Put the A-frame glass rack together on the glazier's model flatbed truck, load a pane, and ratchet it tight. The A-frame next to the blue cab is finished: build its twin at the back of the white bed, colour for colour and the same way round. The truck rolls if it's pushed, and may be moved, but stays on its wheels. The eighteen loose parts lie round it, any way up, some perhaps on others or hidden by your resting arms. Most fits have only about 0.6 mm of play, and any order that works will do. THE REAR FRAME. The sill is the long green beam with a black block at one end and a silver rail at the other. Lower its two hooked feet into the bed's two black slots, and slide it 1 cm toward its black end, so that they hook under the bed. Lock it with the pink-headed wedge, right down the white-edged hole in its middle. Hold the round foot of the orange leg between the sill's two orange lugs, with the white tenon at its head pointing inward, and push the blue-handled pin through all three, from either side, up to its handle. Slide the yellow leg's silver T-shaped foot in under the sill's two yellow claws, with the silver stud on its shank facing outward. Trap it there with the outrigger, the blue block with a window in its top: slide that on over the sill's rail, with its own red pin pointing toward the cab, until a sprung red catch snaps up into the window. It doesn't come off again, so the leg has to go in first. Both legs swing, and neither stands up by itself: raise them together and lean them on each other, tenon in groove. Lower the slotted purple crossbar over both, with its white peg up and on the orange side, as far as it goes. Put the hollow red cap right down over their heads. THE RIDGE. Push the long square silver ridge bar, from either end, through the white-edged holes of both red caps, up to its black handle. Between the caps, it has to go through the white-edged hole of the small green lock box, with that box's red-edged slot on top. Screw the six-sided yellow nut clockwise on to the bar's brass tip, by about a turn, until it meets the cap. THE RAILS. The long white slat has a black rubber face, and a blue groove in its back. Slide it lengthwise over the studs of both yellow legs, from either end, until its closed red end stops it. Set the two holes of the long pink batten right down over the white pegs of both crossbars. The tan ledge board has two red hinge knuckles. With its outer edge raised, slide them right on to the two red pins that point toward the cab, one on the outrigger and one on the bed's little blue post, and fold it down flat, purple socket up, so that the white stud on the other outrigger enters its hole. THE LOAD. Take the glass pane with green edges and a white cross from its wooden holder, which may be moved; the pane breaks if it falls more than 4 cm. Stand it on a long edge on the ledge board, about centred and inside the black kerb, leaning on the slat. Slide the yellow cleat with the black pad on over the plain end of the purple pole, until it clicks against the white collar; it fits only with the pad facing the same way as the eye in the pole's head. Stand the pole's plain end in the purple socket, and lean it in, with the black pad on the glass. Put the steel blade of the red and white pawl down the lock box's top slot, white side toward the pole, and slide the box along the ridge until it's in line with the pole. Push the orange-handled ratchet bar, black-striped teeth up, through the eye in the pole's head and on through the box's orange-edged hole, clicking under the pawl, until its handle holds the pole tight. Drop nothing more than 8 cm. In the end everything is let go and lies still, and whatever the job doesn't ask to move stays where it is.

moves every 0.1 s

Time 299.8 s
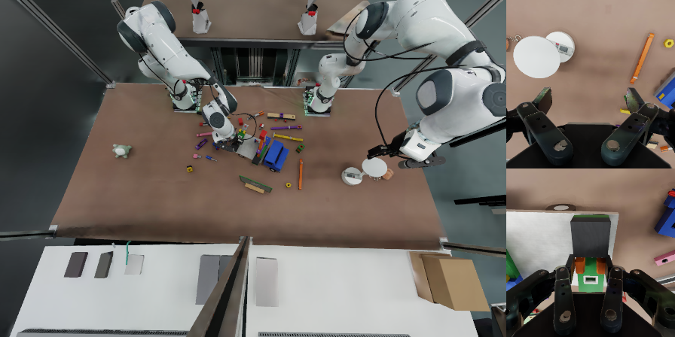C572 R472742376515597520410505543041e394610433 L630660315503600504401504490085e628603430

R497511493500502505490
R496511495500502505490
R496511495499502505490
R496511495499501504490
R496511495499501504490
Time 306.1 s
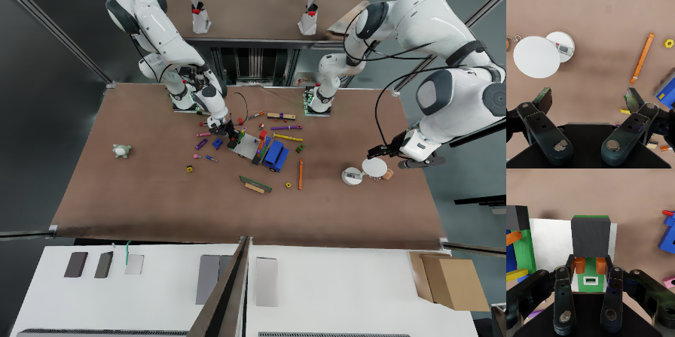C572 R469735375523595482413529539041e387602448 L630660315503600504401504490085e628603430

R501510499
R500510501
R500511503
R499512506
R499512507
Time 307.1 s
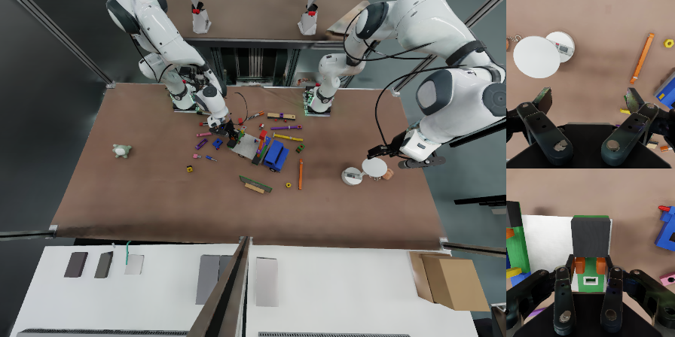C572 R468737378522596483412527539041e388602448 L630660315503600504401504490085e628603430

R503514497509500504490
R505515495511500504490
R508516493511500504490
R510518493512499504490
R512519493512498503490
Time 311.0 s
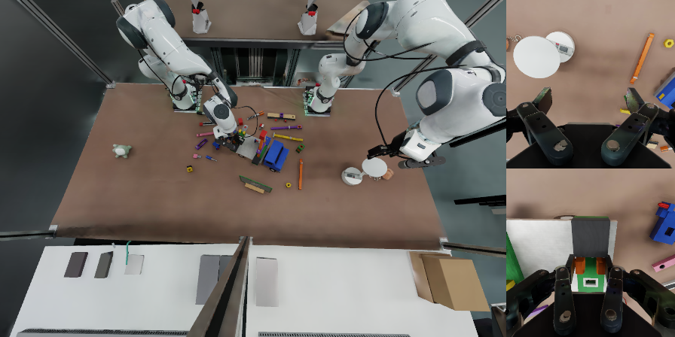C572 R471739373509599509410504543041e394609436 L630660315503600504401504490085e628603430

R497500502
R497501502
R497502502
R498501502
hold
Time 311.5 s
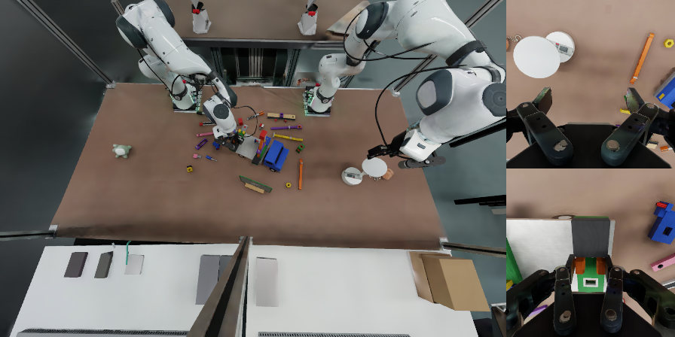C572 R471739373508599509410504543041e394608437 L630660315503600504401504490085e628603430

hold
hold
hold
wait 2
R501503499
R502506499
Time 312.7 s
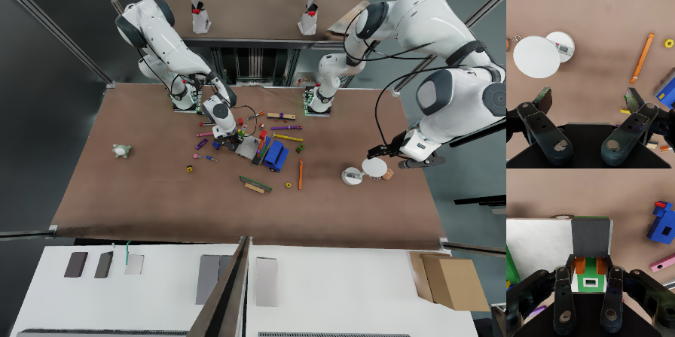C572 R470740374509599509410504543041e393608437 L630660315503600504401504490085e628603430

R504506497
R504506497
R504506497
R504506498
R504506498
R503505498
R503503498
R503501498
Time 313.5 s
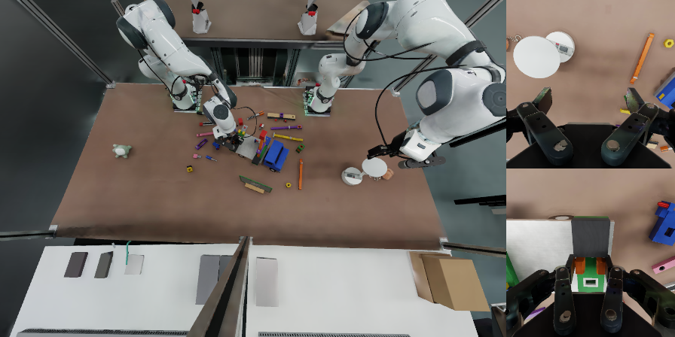C572 R470742374509599509410504543041e394609436 L630660315503600504401504490085e628603430

R503499497
R503498497
R502499498
hold
hold
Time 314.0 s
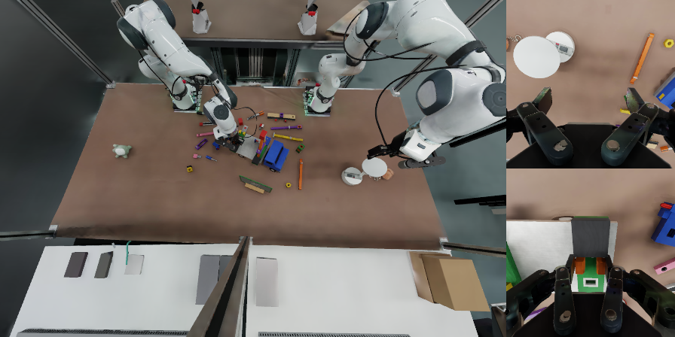C572 R471741373509599508410505543041e394609436 L630660315503600504401504490085e628603430

hold
hold
hold
hold
hold
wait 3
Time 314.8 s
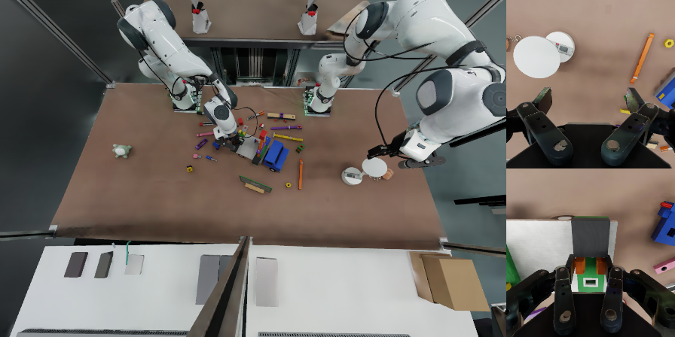C572 R471742374509599509410504543041e394609436 L630660315503600504401504490085e628603430

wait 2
R499502500
R499503500
R499505500
R499507500
R499508500
R500509499
R500508499
R500508499
R500508499
R500508499
R500508499
R500508499
R500508499
R500508499
R500503499
R499498499499501501490
R499493499
R499488499
R499488499
R498488499
R498488499
R498488499
R498488499
R498488499
R498489499
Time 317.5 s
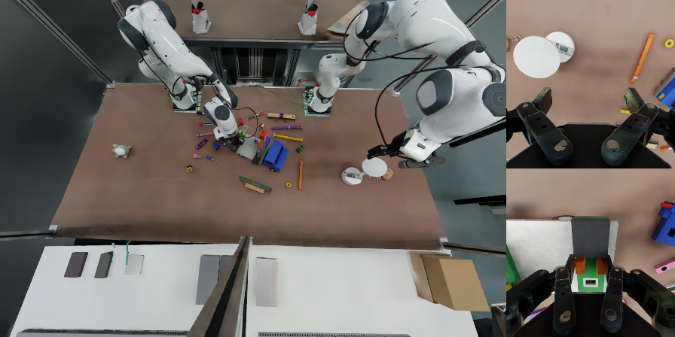C572 R472741373509599509410504543041e395609436 L630660315503600504401504490085e628603430

R497491501
R496493502
R496495502
R496498502
R497501502
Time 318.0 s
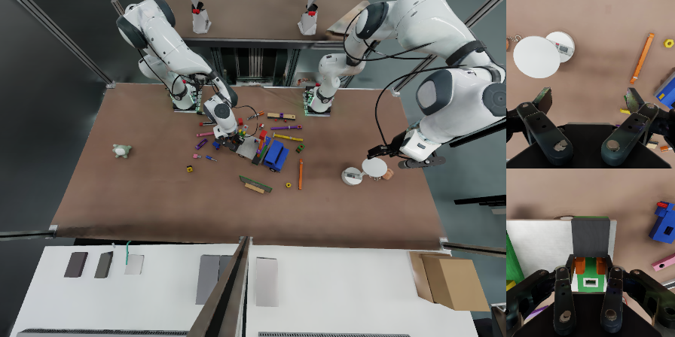C572 R471739373508599508410503544041e394608437 L630660315503600504401504490085e628603430

R497502502
R497503502
R498502502
hold
hold
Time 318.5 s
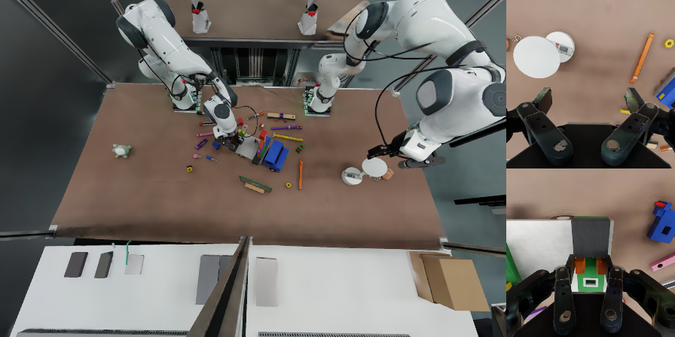C572 R470740374507599509410503544041e394608437 L630660315503600504401504490085e628603430

hold
hold
hold
hold
hold
hold
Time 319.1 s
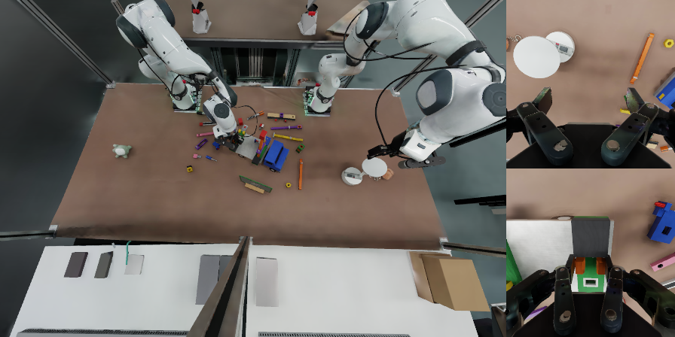C572 R471739374508599508410503544041e394608437 L630660315503600504401504490085e628603430

R501503500
R501505501
R501507502
R501508502
R501507501
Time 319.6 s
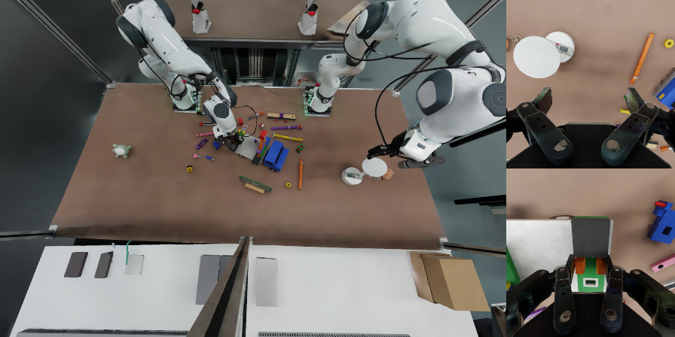C572 R470740374508599508410503544041e394608437 L630660315503600504401504490085e628603430

R502506500
R502504499
R502504499
R503504499
R503504499
R503504499
R502504499
R502504498
R502504498
R502503498
R502502498
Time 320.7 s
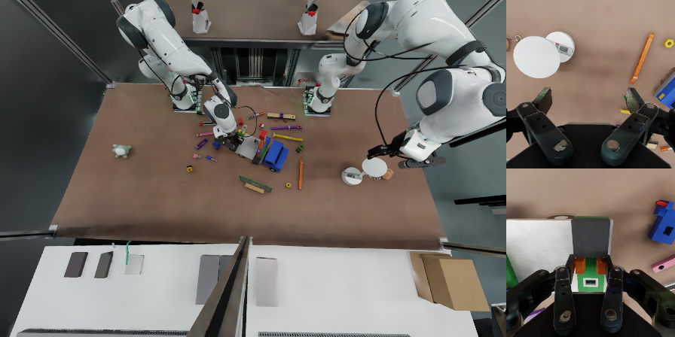C572 R470742375508599508410503544041e394609437 L630660315503600504401504490085e628603430

R502500498
R502499498
R502499498
R502499498
R502499498
hold
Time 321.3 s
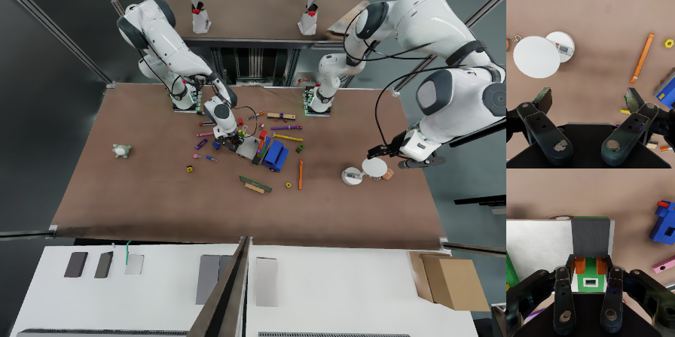C572 R471742374508599508410504544041e394609436 L630660315503600504401504490085e628603430

hold
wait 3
R499499501
R499499501
R499499501
R498500502
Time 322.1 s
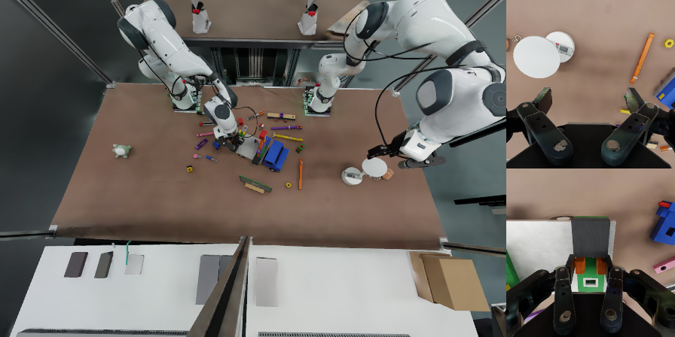C572 R471742374508599508410503544041e395609436 L630660315503600504401504490085e628603430

R498500502
R498500501
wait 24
R501501501
R501502501
R501504500
R501506500
R501506500
R501506500
R501506500
R501506500
R501506500
R501505501
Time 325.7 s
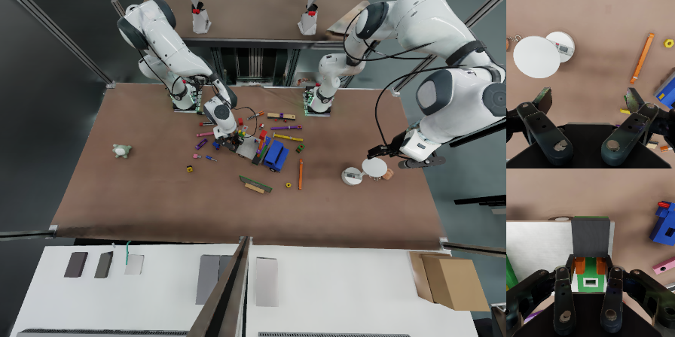C572 R470742374508599508410504544041e395609436 L630660315503600504401504490085e628603430

R501505501
R501505501
R501507501
R501508501
R501510501
R501511502
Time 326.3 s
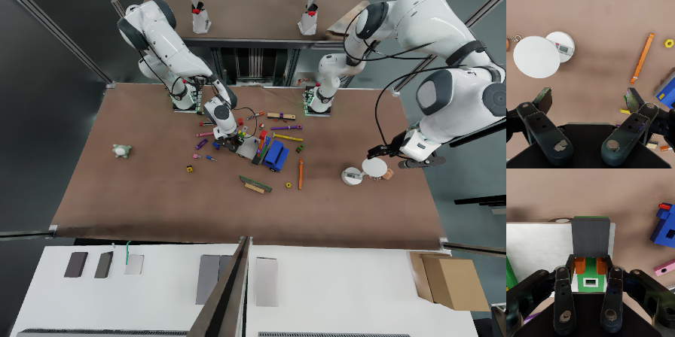C572 R470743373508599508410504544041e395609436 L630660315503600504401504490085e628603430

R501510503
R501506502
R501500502
R501497502
R501497502
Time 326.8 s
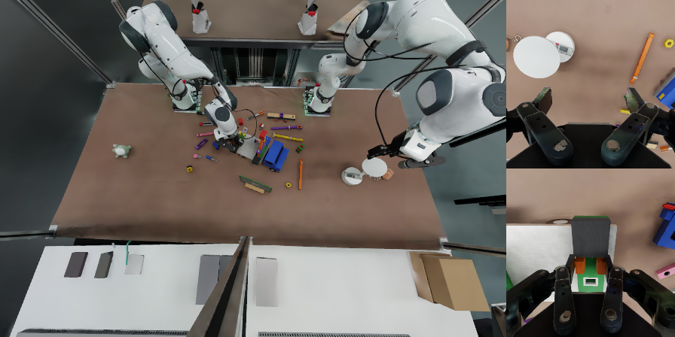C572 R470746374508599508410504544041e396610434 L630660315503600504401504490085e628603430

R501497502
R501497502
R501497501
R501497501
R501497501
R501497501
R501497501
R501497501
R501497501
R501498501
R500498501
hold
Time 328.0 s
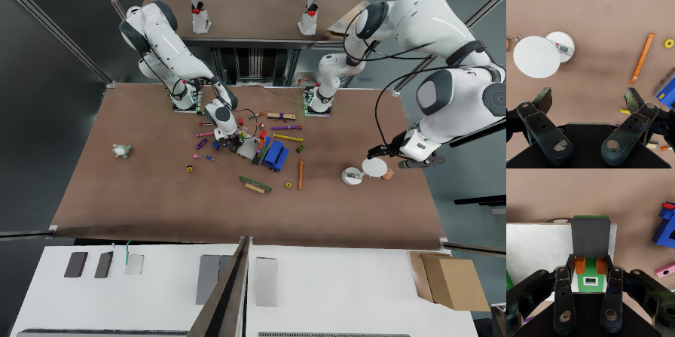C572 R471746374508599508410503544041e396610435 L630660315503600504401504490085e628603430

hold
R501501500
R501503499
R500505499
R500507500
R500507500
R500507500
R500507500
R500507500
R500507500
R500506500
R500506500
R500506500
R500505500
R499503497
R498502494
R497502492
R496502490
R495501488
R494501486
R493500484
R492499482
R493499482
R493499483
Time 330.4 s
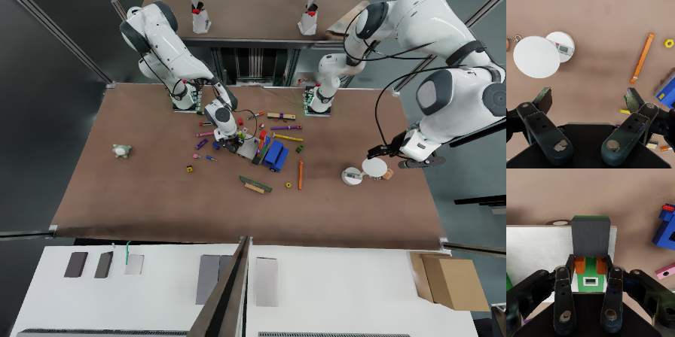C572 R470746373507599508410503544041e396611434 L630660315503600504401504490085e628603430

R494499484
R494499485
R494499485
R494499485
R495499487
R497499491
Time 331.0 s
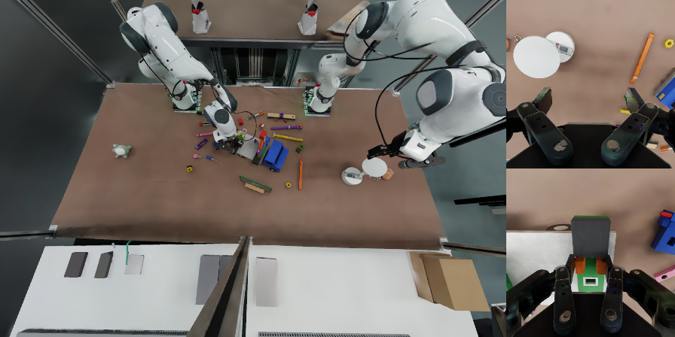C572 R469746371507599508410503544041e396611434 L630660315503600504401504490085e628603430

R498499492
R498499492
R498499492
R499499495
R500500497
R500500497
R500500497
R500500497
R500500497
R500500497499500500516
R500500497499500500516
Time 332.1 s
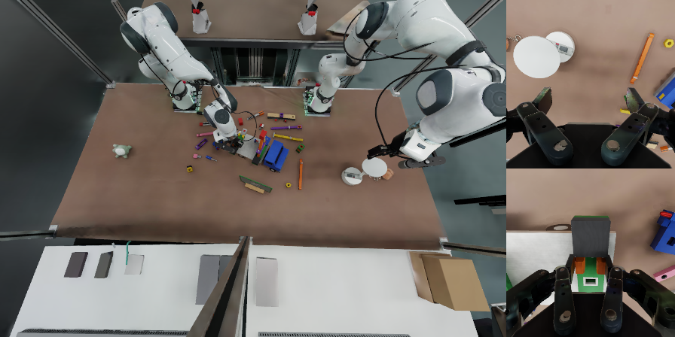C572 R469746371507599509410502544043e396611433 L630660315503600504401504490085e628603430

R500500497499500500516
R500499497499500499511
R502498499
R504497500
R505497501
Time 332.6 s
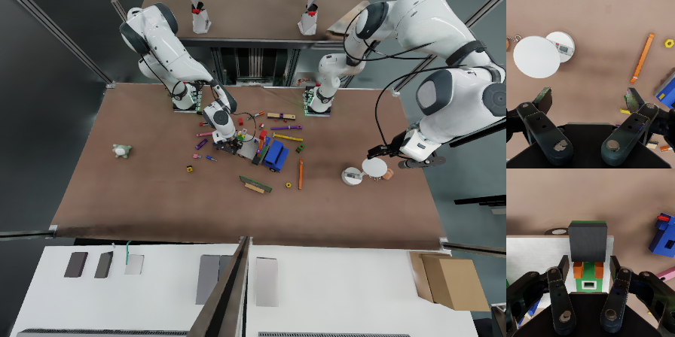C572 R468747370507599509410502544057e396611433 L630660315503600504401504490085e628603430

R505497501
R504498502
R502498502
hold
hold
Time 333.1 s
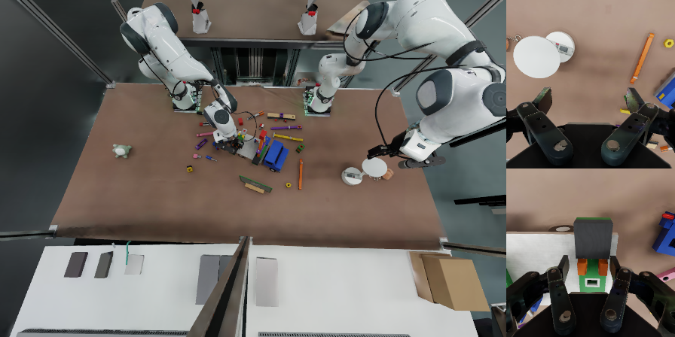C572 R470746370508599508410504544057e396611433 L630660315503600504401504490085e628603430

R498499500
R498499500
R498499500
R498499501
hold
R499499502
R499499502
hold
R498499501
R498499501
R498499501
R498499501
hold
R499499501
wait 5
R499489499
R498477498
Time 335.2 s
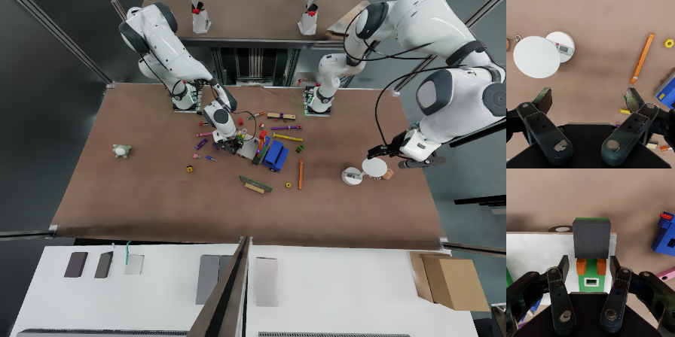C572 R469746370508599508410504544057e395611433 L630660315503600504401504490085e628603430

R485468497500505499500
R472463496501509497500
R459469497502515494493
R452477500502519492493
R461487503502516493494
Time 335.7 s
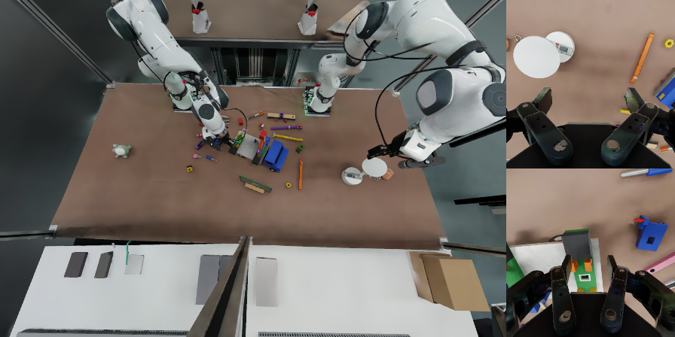C572 R460735367513599506416508554050e388605440 L630660315503600504401504490085e628603430

R462492503501516491500
R463495502502517490500
R470496500501514491500
R465495497501515490500
R463494496502517489500
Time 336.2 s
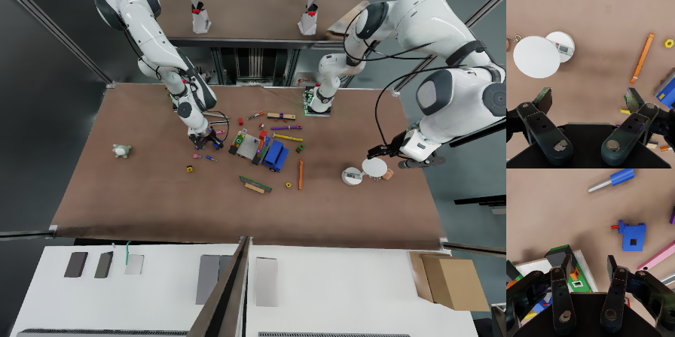C572 R444734367524597503433514573050e380600447 L630660315503600504401504490085e628603430

R470494497502514490500
R465495496502514490500
R464495496502516489500
R471496496501513490500
R468499495502514489500
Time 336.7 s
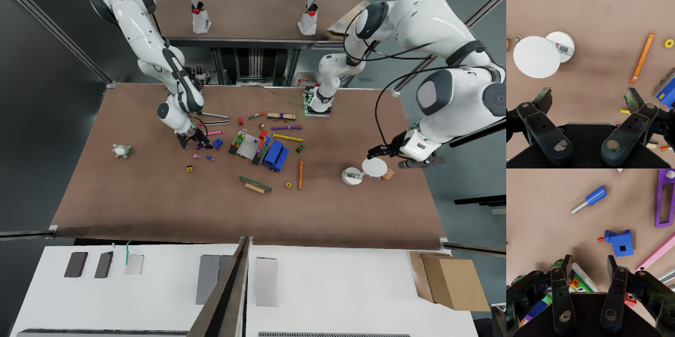C572 R431734367535594501449518584050e375598451 L630660315503600504401504490085e628603430

R466501494503516488500
R473501494502513490500
R469503494503514489500
R469505494504515488500
R476503495504512489500
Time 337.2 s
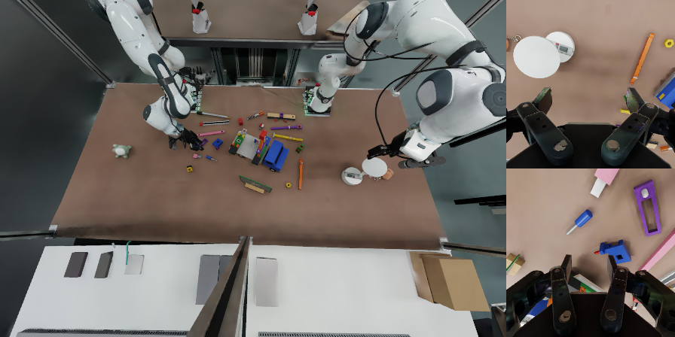C572 R418737366544590497468519593050e372598451 L630660315503600504401504490085e628603430

R473506494505513488500
R472509492506515486500
R478509491505512487500
R474514490505513487500
R471518488506514487500
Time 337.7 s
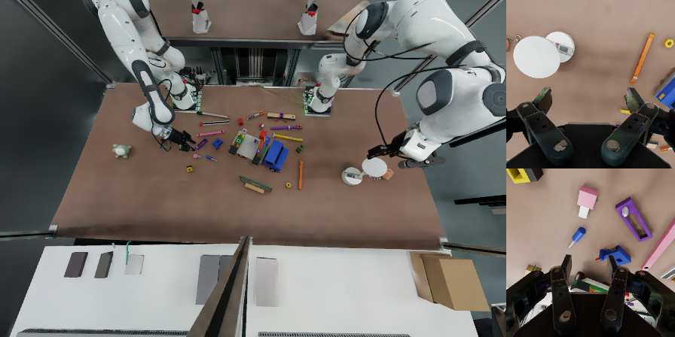C572 R404740366556583493490515598050e368598449 L630660315503600504401504490085e628603430

R477518487506511488500
R473521486507512488500
R471523483508514487500
R476519480506512488500
R477522477504510489500
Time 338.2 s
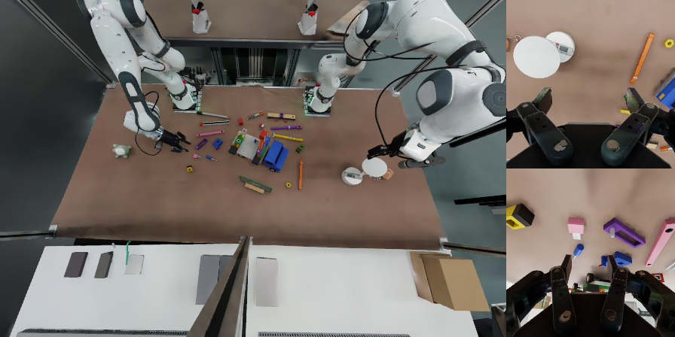C572 R393746367564576492508504600050e365600442 L630660315503600504401504490085e628603430

R480524476503508491500
R483524476503507492500
R489520477501505494500
R498518477500503495500
R505517478498501496500
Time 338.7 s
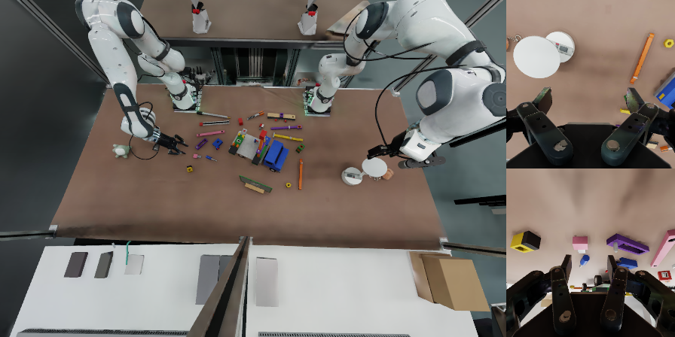C572 R387752366568573491515499599050e363604434 L630660315503600504401504490085e628603430

R508516479498500497500
R509515480498500497500
R508513481498500498500
R509512481498500498500
R509512482497500498500
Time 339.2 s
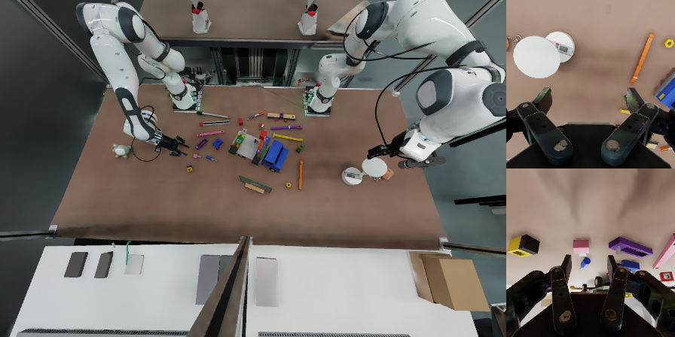C572 R389754365569572491515498599050e363606431 L630660315503600504401504490085e628603430

R510513482497501498500
R510514482
R508513482
R506512482
R504510482
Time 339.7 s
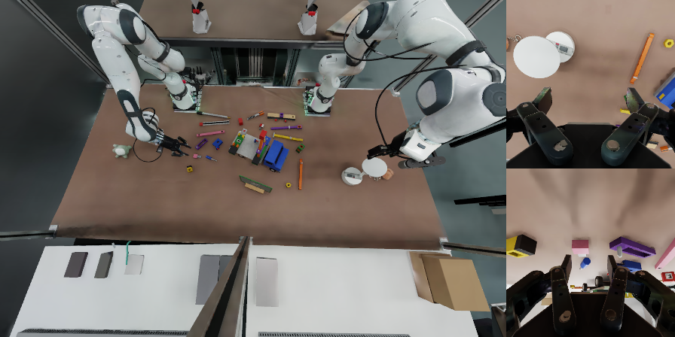C572 R391755365570571491515498599050e364607429 L630660315503600504401504490085e628603430

R503509482
R503509482
R503509483
R502509486
R501509491
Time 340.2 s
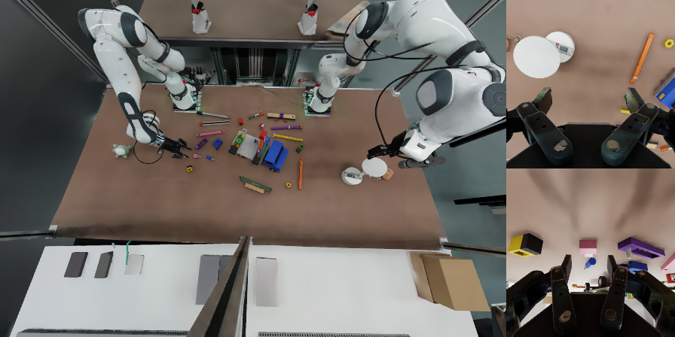C572 R392756362570571489515500599050e364608428 L630660315503600504401504490085e628603430

R499506495
R498502498
R497498500
R498495501
R500495502
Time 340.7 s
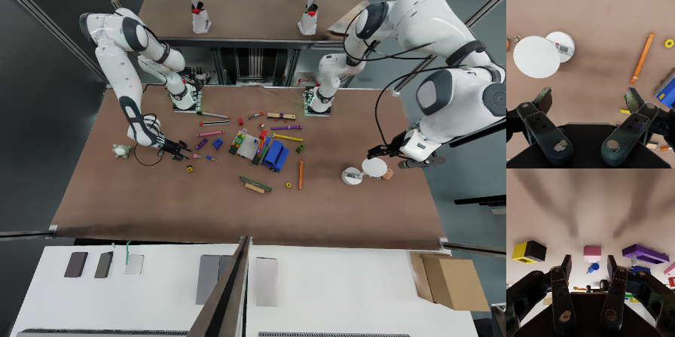C572 R391759360569571489515500599050e365610425 L630660315503600504401504490085e628603430

R501495502
R502495502
R502495502
R502495502
R501495502
R501495502
R501495502
R501497503
R500498504
